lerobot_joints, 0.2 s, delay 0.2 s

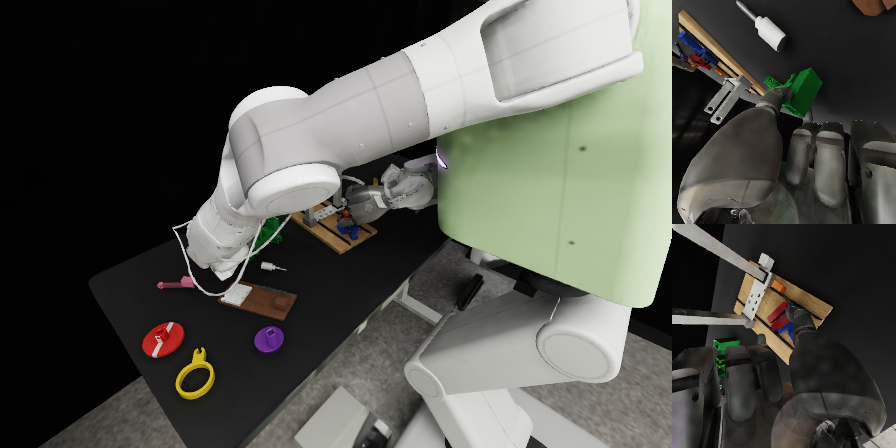R joints 28 -17 23 96 117 33 21, 377 15 87, 76 -42 -50, -48 -88 1, 55, tips -53 -65 200, -50 -131 201, -24 -79 96, -4 -83 91, 16 -88 80. L joints 76 -42 -26 48 -59 -15 22, 530 283 52, 8 -50 -86, 98 18 -1, 30, tips -44 75 197, -44 115 197, -25 76 99, -5 79 94, 14 82 85. Camera -67 610 564, 53 -62 -57, -76 -65 0
{"right_j1.pos": 27.5, "right_j2.pos": -17.0, "right_j3.pos": 23.3, "right_j4.pos": 96.1, "right_j5.pos": 117.2, "right_j6.pos": 32.8, "right_j7.pos": 21.2, "right_grip.pos": 58, "right_thumb_x.pos": -52.7, "right_thumb_y.pos": -64.8, "right_thumb_z.pos": 199.8, "right_index_x.pos": -50.4, "right_index_y.pos": -131.2, "right_index_z.pos": 200.7, "right_middle_x.pos": -23.9, "right_middle_y.pos": -78.6, "right_middle_z.pos": 96.1, "right_ring_x.pos": -4.3, "right_ring_y.pos": -82.7, "right_ring_z.pos": 90.8, "right_little_x.pos": 16.3, "right_little_y.pos": -88.3, "right_little_z.pos": 79.6, "left_j1.pos": 76.2, "left_j2.pos": -42.2, "left_j3.pos": -26.2, "left_j4.pos": 48.5, "left_j5.pos": -59.4, "left_j6.pos": -15.4, "left_j7.pos": 21.5, "left_grip.pos": 31, "left_thumb_x.pos": -44.2, "left_thumb_y.pos": 75.3, "left_thumb_z.pos": 196.7, "left_index_x.pos": -44.3, "left_index_y.pos": 114.7, "left_index_z.pos": 197.3, "left_middle_x.pos": -24.8, "left_middle_y.pos": 76.3, "left_middle_z.pos": 99.4, "left_ring_x.pos": -4.7, "left_ring_y.pos": 78.7, "left_ring_z.pos": 94.2, "left_little_x.pos": 14.1, "left_little_y.pos": 82.2, "left_little_z.pos": 84.5}

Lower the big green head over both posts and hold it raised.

{"right_j1.pos": 27.5, "right_j2.pos": -17.0, "right_j3.pos": 23.3, "right_j4.pos": 96.1, "right_j5.pos": 117.2, "right_j6.pos": 32.8, "right_j7.pos": 21.2, "right_grip.pos": 61, "right_thumb_x.pos": -52.6, "right_thumb_y.pos": -65.0, "right_thumb_z.pos": 199.8, "right_index_x.pos": -50.3, "right_index_y.pos": -130.8, "right_index_z.pos": 200.7, "right_middle_x.pos": -23.9, "right_middle_y.pos": -78.6, "right_middle_z.pos": 96.1, "right_ring_x.pos": -4.3, "right_ring_y.pos": -82.7, "right_ring_z.pos": 90.7, "right_little_x.pos": 16.3, "right_little_y.pos": -88.3, "right_little_z.pos": 79.6, "left_j1.pos": 87.9, "left_j2.pos": -53.1, "left_j3.pos": -27.7, "left_j4.pos": 66.8, "left_j5.pos": -63.5, "left_j6.pos": -11.5, "left_j7.pos": 13.5, "left_grip.pos": 0, "left_thumb_x.pos": -44.5, "left_thumb_y.pos": 74.8, "left_thumb_z.pos": 196.9, "left_index_x.pos": -44.5, "left_index_y.pos": 115.0, "left_index_z.pos": 197.4, "left_middle_x.pos": -24.8, "left_middle_y.pos": 76.3, "left_middle_z.pos": 99.4, "left_ring_x.pos": -4.8, "left_ring_y.pos": 78.8, "left_ring_z.pos": 94.1, "left_little_x.pos": 14.1, "left_little_y.pos": 82.2, "left_little_z.pos": 84.5}
